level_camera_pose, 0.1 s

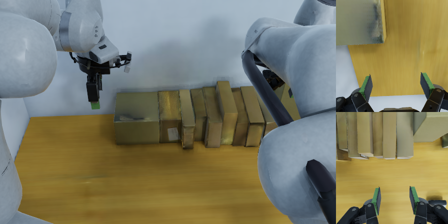R 312 595 792, -1 94 34, 100 -1 5, 55. L -211 661 852, 0 100 0, 6 0 -100, 88. Camera 892, 0 64 77, 100 0 0
R578649448499594534600499505055 L447665463500600500506500400088

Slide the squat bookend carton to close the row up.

L447665463500600500506500400087
